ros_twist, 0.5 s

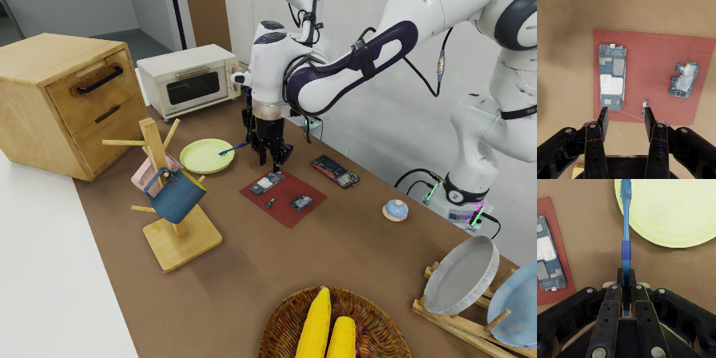R 456 -129 80, 30 2 -95, -6 -100 -4, 9. L 504 44 102, 1 0 -100, -23 97 -1, 47. Camera 898 574 638, -44 -60 -67, -80 59 0

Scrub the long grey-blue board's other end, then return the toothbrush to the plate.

right_twist: {linear: {x: 0.099, y: -0.085, z: -0.026}, angular: {x: -0.04, y: -0.07, z: 0.09}}
right_gripper: {position: 0.000}
left_twist: {linear: {x: -0.001, y: 0.106, z: 0.080}, angular: {x: 0.01, y: 0.01, z: 0.17}}
left_gripper: {position: 0.046}
